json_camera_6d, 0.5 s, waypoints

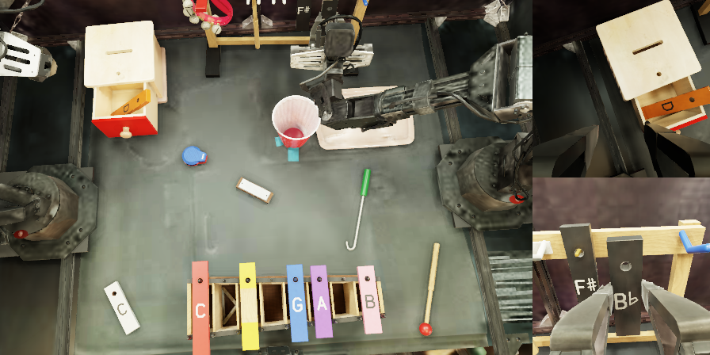R 120 -309 776, 0 -96 27, 100 -1 -3, 27. L -401 -200 709, 14 -14 98, 96 26 -10, 42. Camera 854, -1 -28 -96
{"right": {"position": [0.120, -0.309, 0.776], "rotation": [-0.032, -0.274, -0.961, 0.999, -0.013, -0.029], "gripper": 0.027}, "left": {"position": [-0.401, -0.200, 0.709], "rotation": [0.244, -0.954, -0.174, 0.960, 0.263, -0.095], "gripper": 0.042}}

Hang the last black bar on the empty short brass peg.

{"right": {"position": [0.120, -0.315, 0.775], "rotation": [-0.020, -0.280, -0.960, 1.000, -0.006, -0.019], "gripper": 0.000}, "left": {"position": [-0.401, -0.201, 0.708], "rotation": [0.244, -0.954, -0.173, 0.961, 0.262, -0.093], "gripper": 0.043}}
